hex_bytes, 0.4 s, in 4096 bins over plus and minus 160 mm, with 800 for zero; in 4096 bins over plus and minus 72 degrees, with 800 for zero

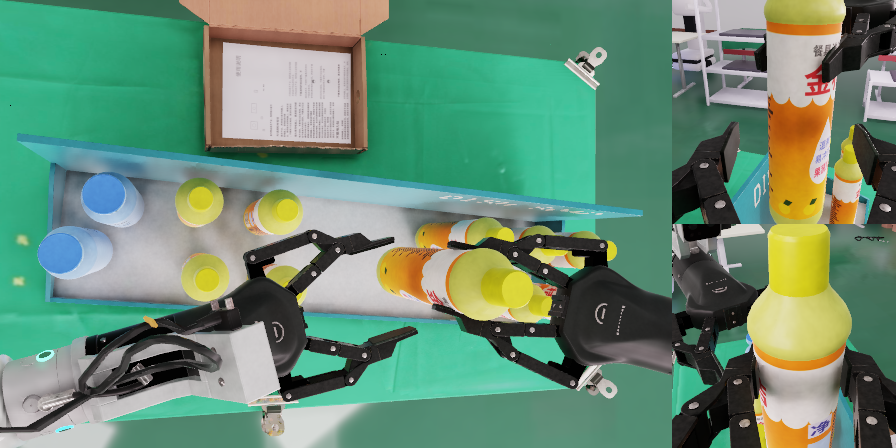R 215 425 -29, -94 20 26, 26 0 96, 47. L 182 466 -38, 97 1 25, 25 0 -97, 75. Camera 889, 26 96 3, 96 -26 0

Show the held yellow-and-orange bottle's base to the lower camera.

800800800800800800B287A17FE9D68007FF8014A2
